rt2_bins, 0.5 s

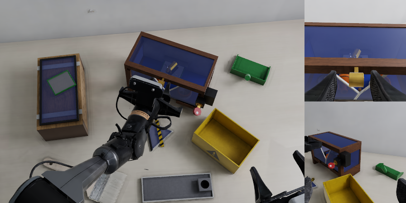R 179 -263 218, 97 22 -10, 22 -98 1, 100. L 444 -42 154, 83 -44 -34, -47 -88 0, 41. Camera 4 33 950, 44 -6 -89, -13 -99 0

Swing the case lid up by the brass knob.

0 128 128 128 128 128 128 0 128 128 128 128 128 128 150
